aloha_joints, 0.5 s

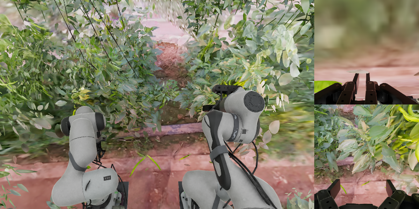R joints -5 -64 -8 -162 -1 125 -8, 344 -318 727, 45 2 -89, -3 -100 -4, 88. L joints 14 85 7 -88 4 131 12, 299 431 15, -68 -5 -73, 4 -100 3, 17. Camera -126 -11 1509, 54 -2 -84, -1 -100 2
[0.249, 1.482, 0.116, -1.537, 0.064, 2.278, 0.205, 0.19, -0.082, -1.108, -0.134, -2.826, -0.022, 2.179, -0.143, 1.00]

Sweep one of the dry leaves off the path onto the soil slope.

[0.236, 1.516, 0.123, -1.442, 0.071, 2.219, 0.182, 0.19, -0.082, -1.108, -0.134, -2.826, -0.022, 2.179, -0.143, 1.00]
